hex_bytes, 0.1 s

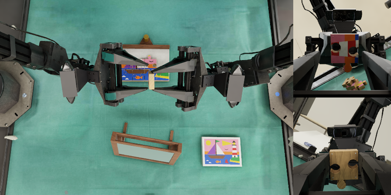R 23 468 130, -92 -34 -20, 0 -50 87, 35. L -12 481 143, 93 -31 -18, 0 50 -87, 51. Camera 664, 0 98 19, 100 0 0

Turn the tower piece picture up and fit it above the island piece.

800800800800800800A027F2801816800800800345
